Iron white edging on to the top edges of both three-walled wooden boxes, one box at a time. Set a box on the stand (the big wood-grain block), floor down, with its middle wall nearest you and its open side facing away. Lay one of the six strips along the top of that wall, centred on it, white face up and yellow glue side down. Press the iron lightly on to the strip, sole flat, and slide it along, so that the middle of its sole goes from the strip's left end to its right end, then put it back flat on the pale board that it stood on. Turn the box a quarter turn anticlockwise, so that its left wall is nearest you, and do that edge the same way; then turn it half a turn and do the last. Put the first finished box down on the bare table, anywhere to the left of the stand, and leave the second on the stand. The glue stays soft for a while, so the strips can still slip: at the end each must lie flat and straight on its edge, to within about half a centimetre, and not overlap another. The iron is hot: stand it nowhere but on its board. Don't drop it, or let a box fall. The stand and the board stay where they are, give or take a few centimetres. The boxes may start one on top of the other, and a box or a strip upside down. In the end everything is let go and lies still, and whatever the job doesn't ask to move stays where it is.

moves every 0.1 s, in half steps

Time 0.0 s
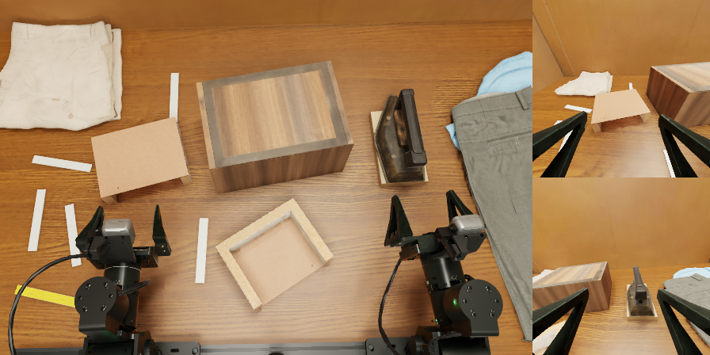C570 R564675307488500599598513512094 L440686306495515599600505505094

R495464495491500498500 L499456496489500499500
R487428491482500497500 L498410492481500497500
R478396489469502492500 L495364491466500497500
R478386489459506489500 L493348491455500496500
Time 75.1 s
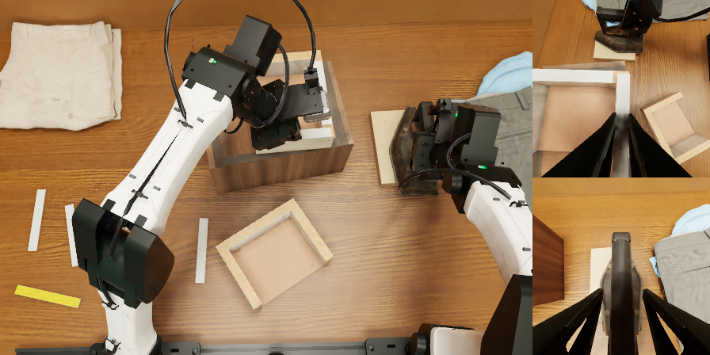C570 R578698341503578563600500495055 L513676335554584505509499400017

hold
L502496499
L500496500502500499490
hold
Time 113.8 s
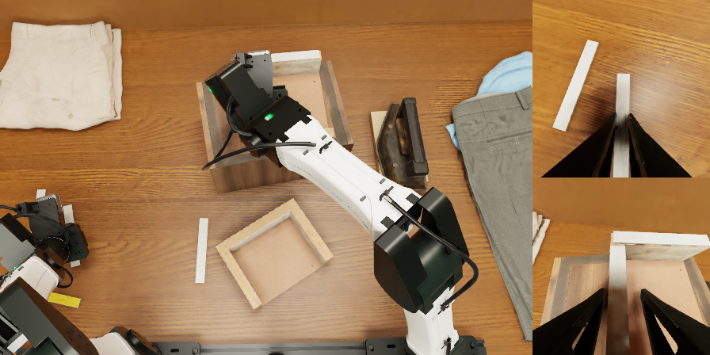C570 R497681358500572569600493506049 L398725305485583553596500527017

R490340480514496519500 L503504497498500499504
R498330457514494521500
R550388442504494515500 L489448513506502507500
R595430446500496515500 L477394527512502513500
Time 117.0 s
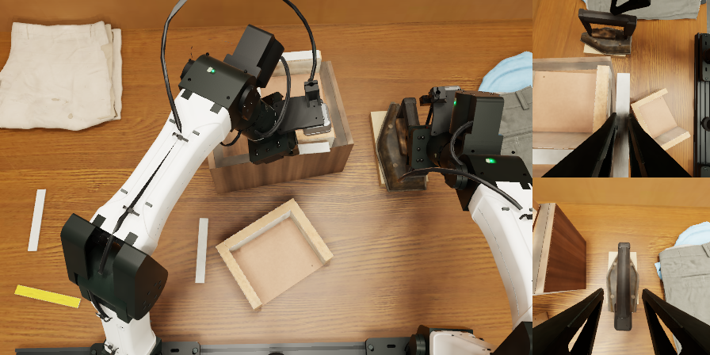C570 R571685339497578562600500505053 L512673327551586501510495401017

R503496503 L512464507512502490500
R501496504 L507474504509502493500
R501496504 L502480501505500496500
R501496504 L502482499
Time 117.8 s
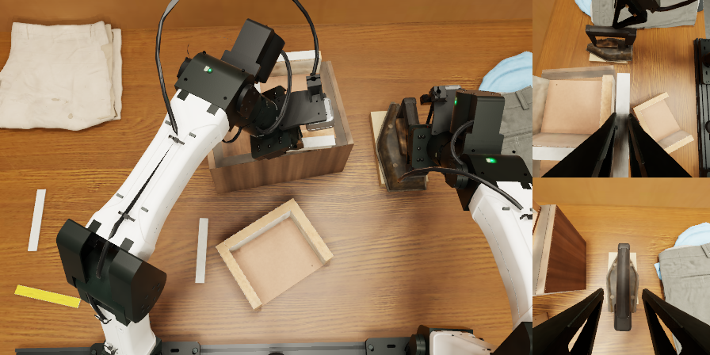C570 R571685339497578562600500505053 L513669328554584504509499400017

hold
hold
hold
R500520506 L501494527505500496500
R502540514 L504484551511498495500
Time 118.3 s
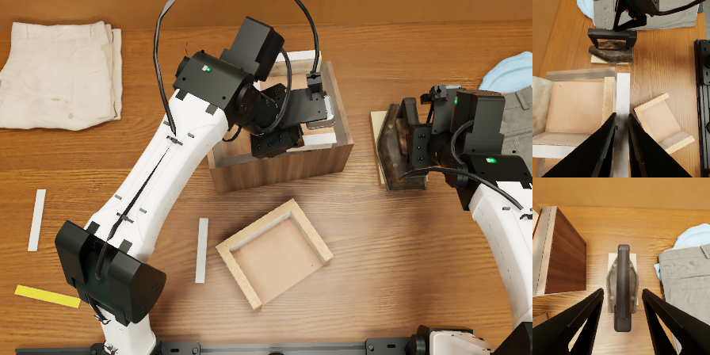C570 R571684341497577564600499505053 L514666330556583507509502400017

R503564518 L503502555507500496500
R502598508492502500500 L500536550
R501604498486502502500 L490576530490500507500
R502592493486502502500 L487592512484500509500
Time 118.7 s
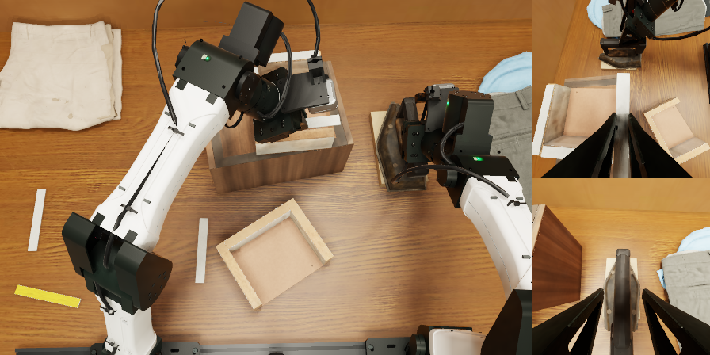C570 R571691345497575566600499505053 L515667335557581510509506401017

R502566491490502501500 L487580499484500509500
R501550487490502501500 L487562499486500508500
R501542483490502501500 L488546503489500505500
R500538484490502501500 L489544505491500505500
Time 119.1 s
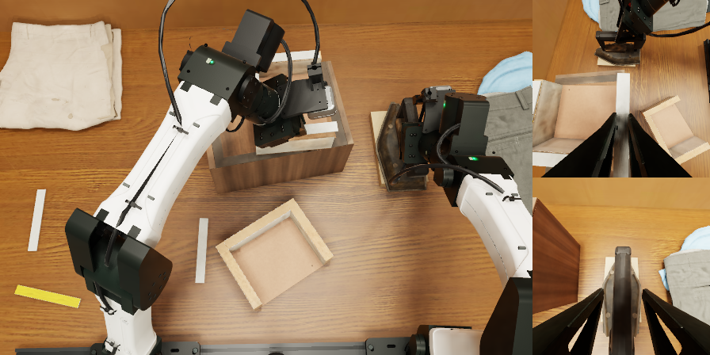C570 R571694346497575566600499505053 L515670335556582508509504400017

R500538484490502501500 L488544503491500505500
R501538483490502501500 L488544503489500505500
R501534487492502500500 L492536502491500505500
R500520492 L496526501493500504500
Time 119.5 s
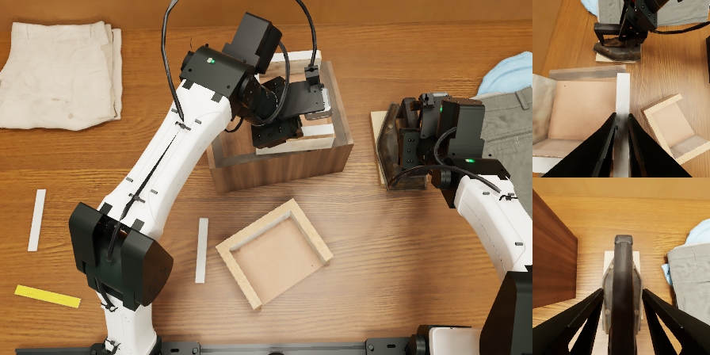C570 R571698344498578563600500504053 L514674335555583506509501400017

R501508498 L498514499
L499506498
hold
hold
hold
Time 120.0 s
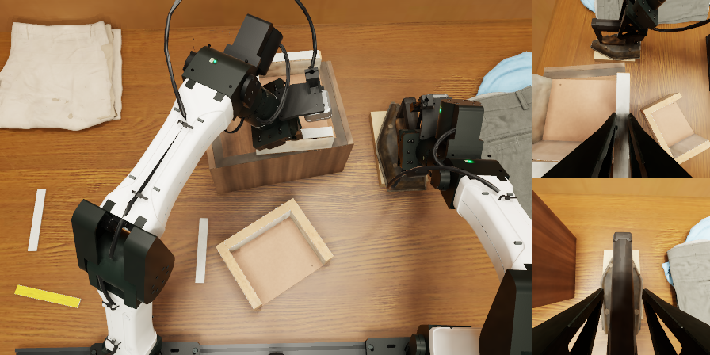C570 R571698344498578563600500504053 L513675335554584505509500400017

hold
hold
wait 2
L500498500502500499521
L500498500502500499521
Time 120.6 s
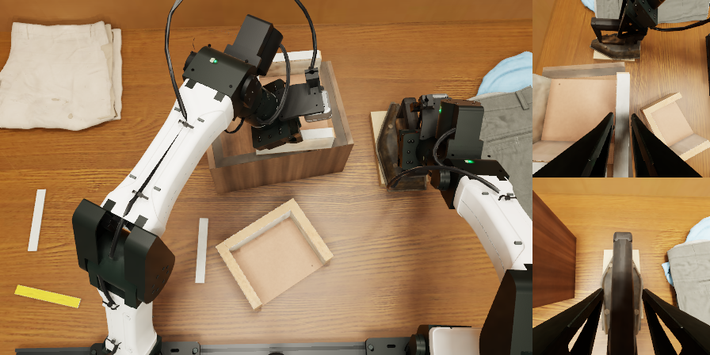C570 R571698344498578563600500504053 L513676335554584504509499400031

L500498500502500499511
hold
R500500500500500500460 L498498501
R500500500500500500460 L498500499505500496500
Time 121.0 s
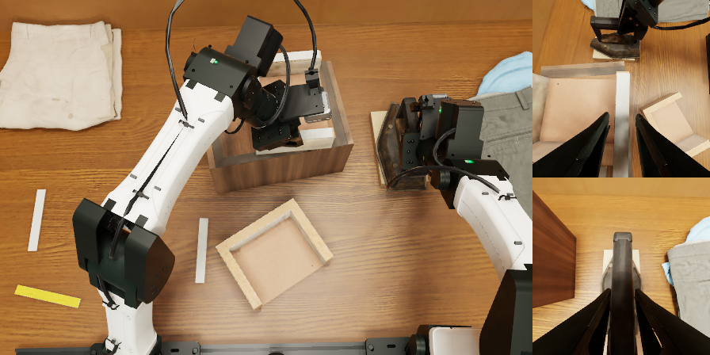C570 R571698344498578563600500504030 L513677335554584504509499400036

R500500500500500500467 L498506499
R500500500500500500475 L496506495
R500500500500500500475 L497488497505500496500
R500500500500500500474 L497476497505500496500
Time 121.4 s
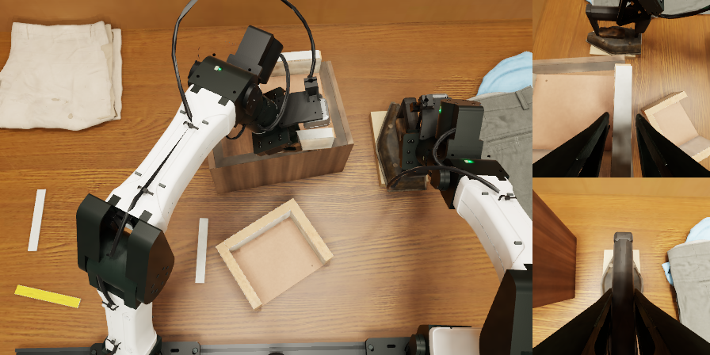C570 R571698344498578563600500504026 L513682335554584503509498400036

L499470498507500496478
L499470498507500496478
L499470498507500496490
L499472496507500496500
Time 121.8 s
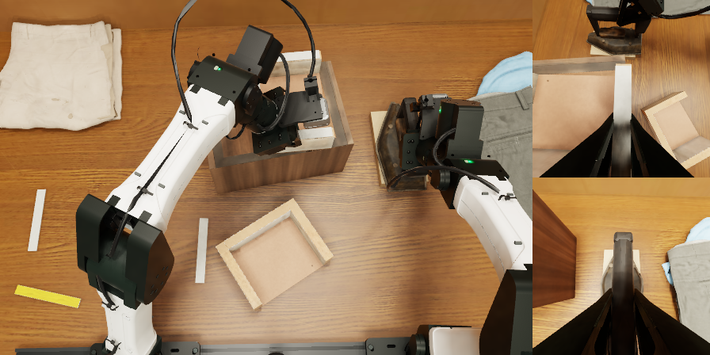C570 R571698344498578563600500504026 L513681335554584504509499400018

L499472496505500496500
L499476498505500496500
R501440512510500499490 L501478502505500496507
R501382525518500499490 L502478501505500496500
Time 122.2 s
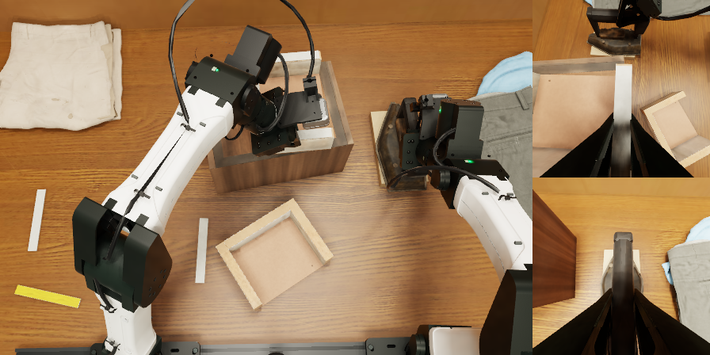C570 R571698343498579561600500504026 L513680334554584504509499400018

R500348523520500498490 L502482501505500496529
R499318527527500499490 L501488502504500499529
R487286535535498500490 L501500504500500500514
R473258543544498500490 L502520506
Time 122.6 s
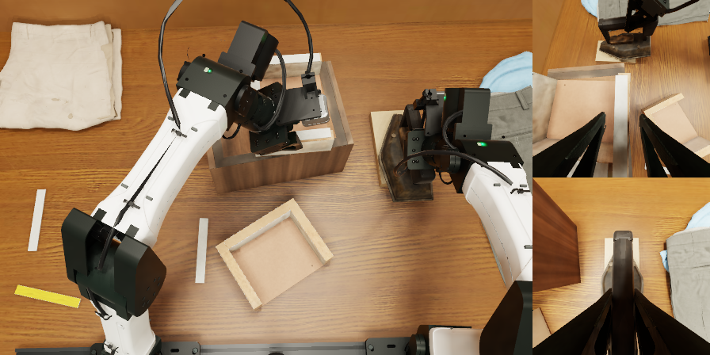C570 R571692338499587549600500503026 L513675334556582508509503400046

R453238553548498501490 L503488512499500502500
R436236553548496501490 L505452519500500500500
R429238543545496504490 L490426515502498499500
R430248532541498505490 L473422508
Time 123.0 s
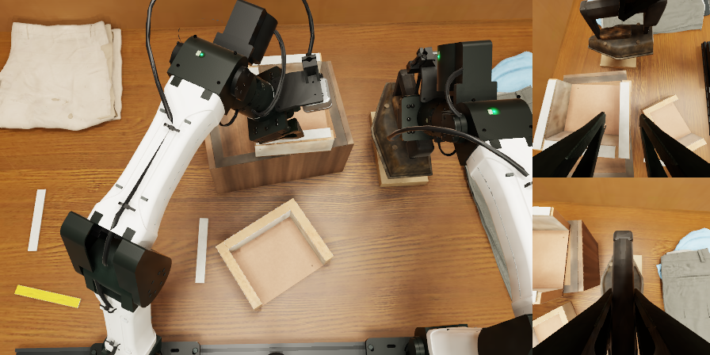C570 R561666342497585553600499508026 L512663335557582509510504401046

R435262527539502506490 L431462476499478498500
R438270522537504506490 L400498453499460496500
R422286511537500506490 L371518424494444493500
R406298499540498508490 L364508422497434490500
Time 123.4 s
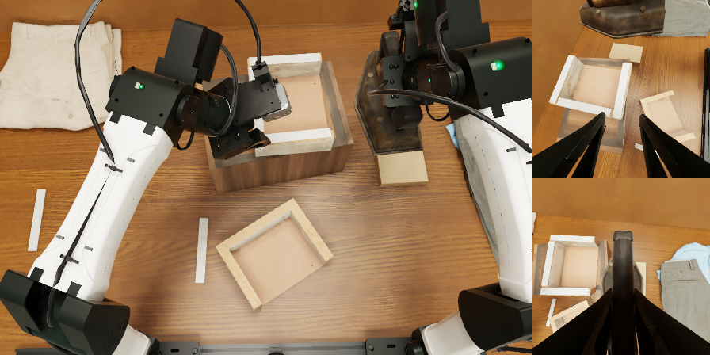C570 R548644344496585553599498511026 L496659328558578524529508405046

R386344484538494508490 L363514428497430490500
R373384471534492511490 L365528432493428491500
R375434456527490509490 L364536437491428490500
R385464445521492509490 L364534438491428490500
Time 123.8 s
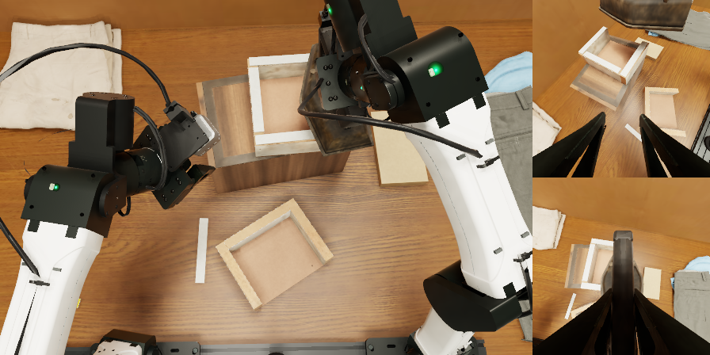C570 R523639339490583555598497522026 L473658316551572547562507422046

R387484453520494505490 L372532443493432490500
R389490459518494505490 L381530446495436489500
R395474467523496508490 L410538461489450491500
R400472476524496510490 L437546474483464492500
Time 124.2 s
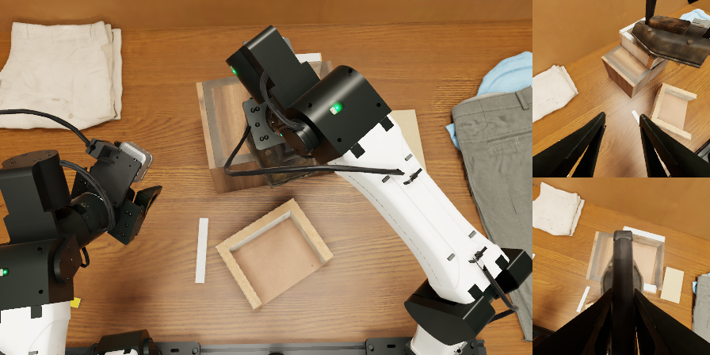C570 R501648330486585551595496532026 L453659308535568564585506447046

R431462484523500508490 L470542488483482492500
R459450493524504510490 L488538493486490494500
R491432505526508511490 L499532496488496495500
R505426509524508512490 L499530496488498495500
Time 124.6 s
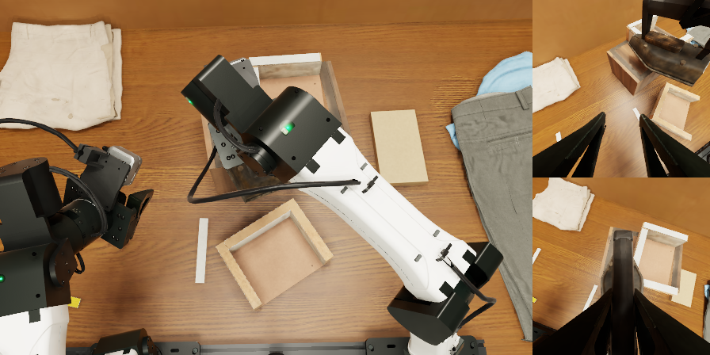C570 R492653327485585550594495535026 L451660307533569565587504451046

R512426513524508512490 L499528498489498497500
R512424513524508512490 L499528498489498497500
R511426511524506512490 L499524498491498498500
R511424511524506512490 L499516498493498498500
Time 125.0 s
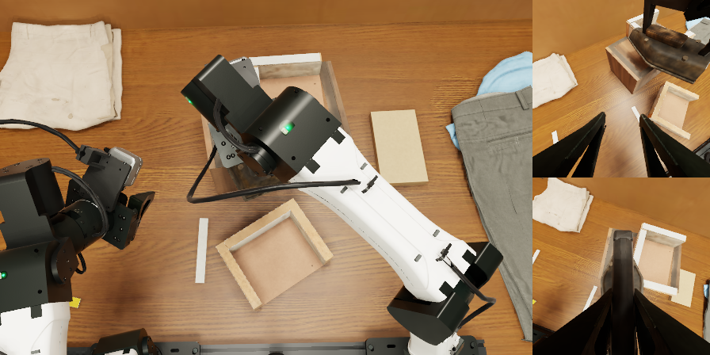C570 R492652328486584552594495534026 L451663306534570563587501451046

R511428509522506511490 L499510498
R511434503517504510490
R508438500515502510490
R507452496511500509490
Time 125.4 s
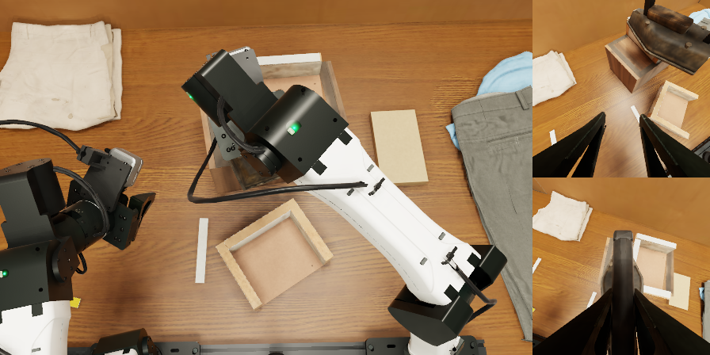C570 R493647329485580558595495532026 L451663306534571562588500452046

R507466494506500507490
R503478495504500505490
R499492498
hold
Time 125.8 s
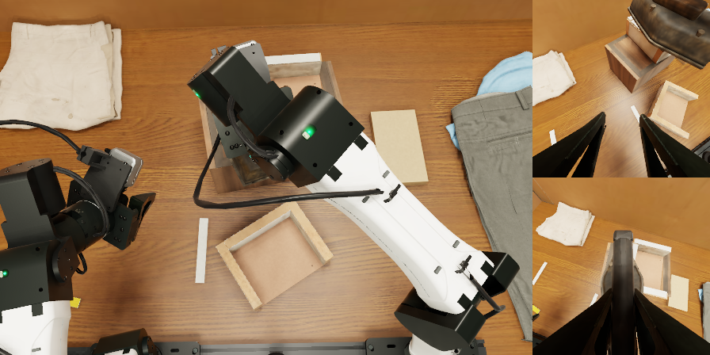C570 R493643329483578560595496531026 L451663306534571562588500452046

R498506499
R498506499
R497518490501502502490
R497530482501504504490
R499544482
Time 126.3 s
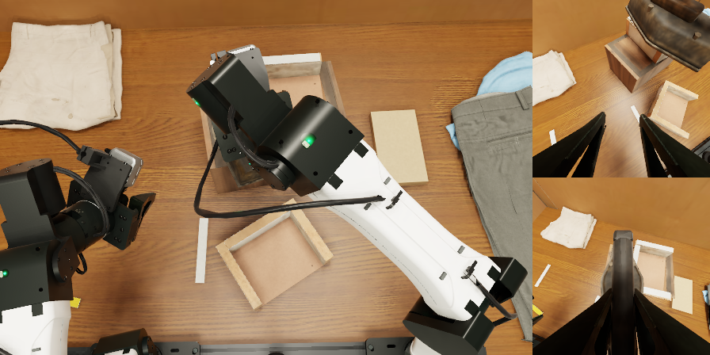C570 R492644327481576562595499531026 L451663306534571562588500452046

R504556484495504497490
R501572498493504491490
R498584507490504488490
R499568504493502490490
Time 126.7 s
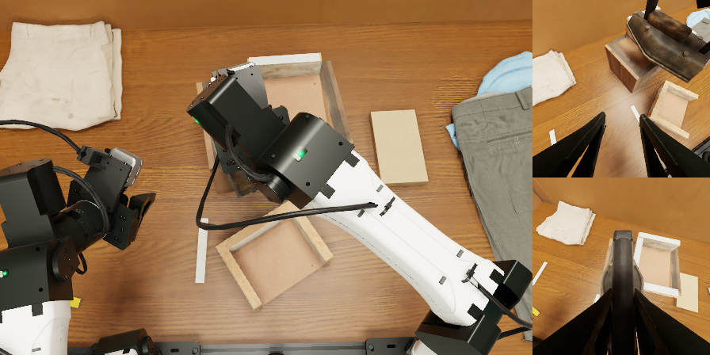C570 R492651326482577561595499530026 L451663306534571562588500452046

R501550504493502491490
R501536504496500493490
R502530501496500493490
R502530501496500493490
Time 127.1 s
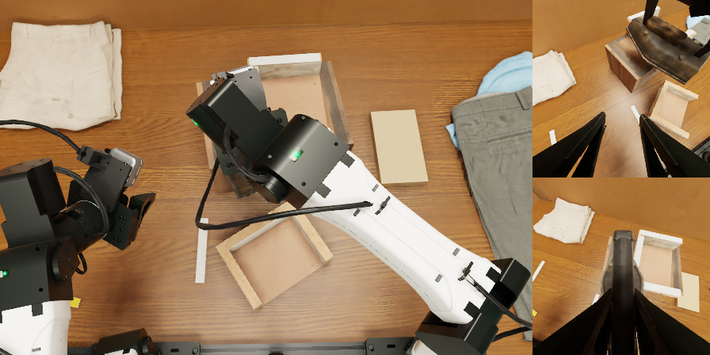C570 R491652327483578560595498530026 L451663306534571562588500452046

R502530501496500493490
R502528501496500495490
R501520502
R501516502
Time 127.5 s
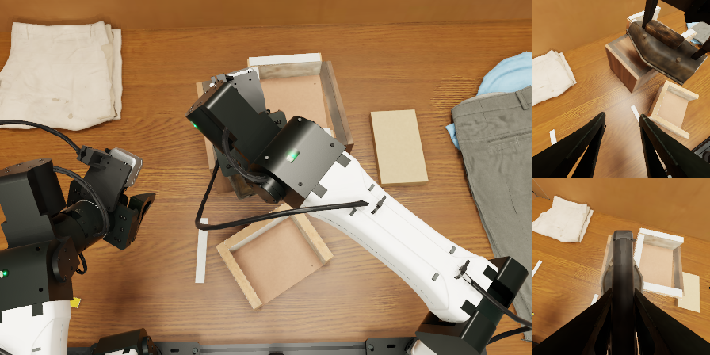C570 R491654327483578560596498529026 L451664306534571562588500452046

R502514499
R502514499
R521518502
R541520505
R555518505495500495490
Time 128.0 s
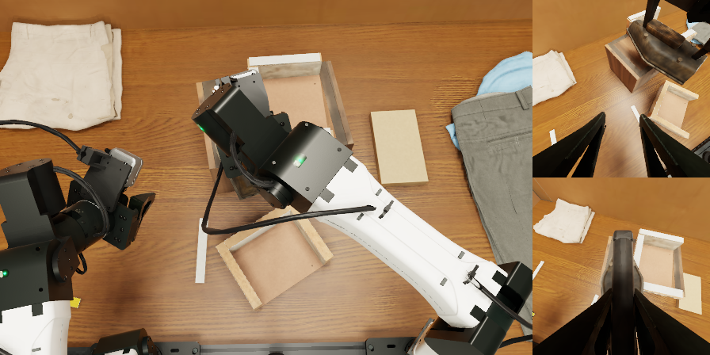C570 R493654327481577561595499530026 L451664306534571562588500452046

R569516510493500491490
R574514512494502493490
R570512512494500493490
R565510511494498493490
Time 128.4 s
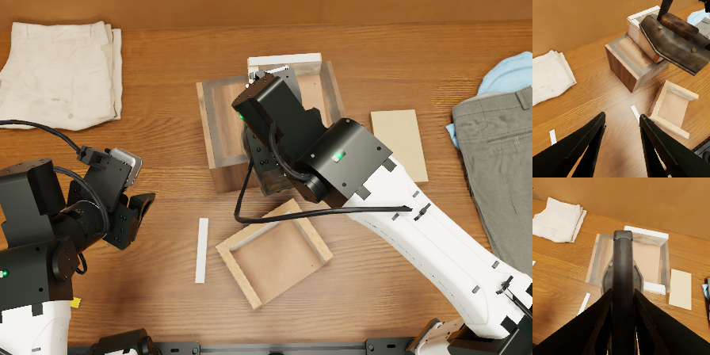C570 R504654328483578561596499528026 L451664306534571562588500452046

R563508511496496493490
R565508511496496495490
R565506509496494495490
R564506507496494495490
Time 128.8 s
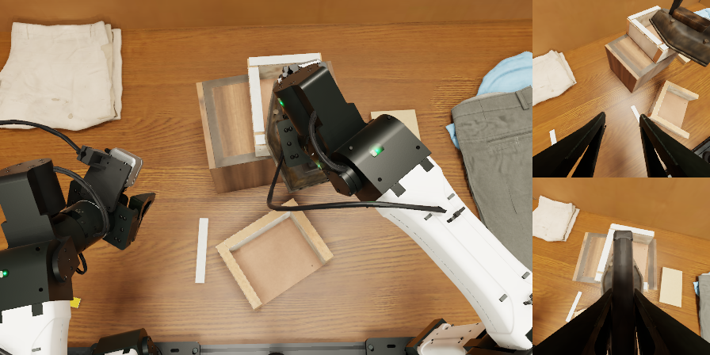C570 R515654330484578560596499527026 L451664306534571562588500452046

R562504505496494495490
R560504506496494495490
R557504505499492496490
R557502505499492496490
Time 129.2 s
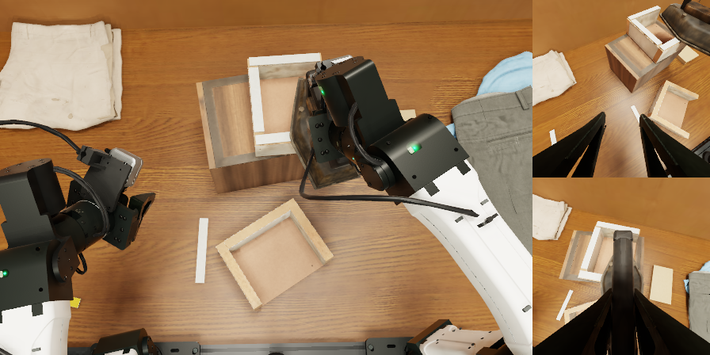C570 R525654331485578560596498527026 L451664306534571562588500452046

R557502503497492497490
R551502504498492499490
R546502502498492499490
R527502499498490499490
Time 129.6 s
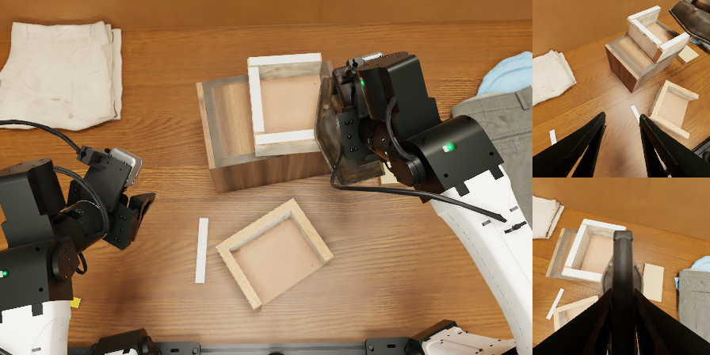C570 R535654332487579560597497526026 L451664306534571562588500452046

R508502498498490501490
R495502497496490501490
R493504498497492503490
R493502498497492503490
